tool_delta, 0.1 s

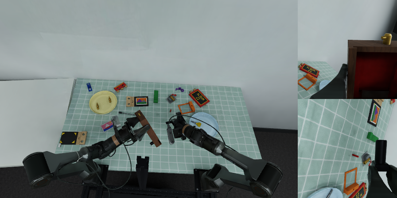R 158 838 379, -30 71 64, -24 -70 67, 17. L -6 721 324, 82 -23 52, 34 -54 -77, 86. Camera 1025, 2 85 53, 100 -3 0

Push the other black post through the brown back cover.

R532506478489511479486 L500500500500500500488
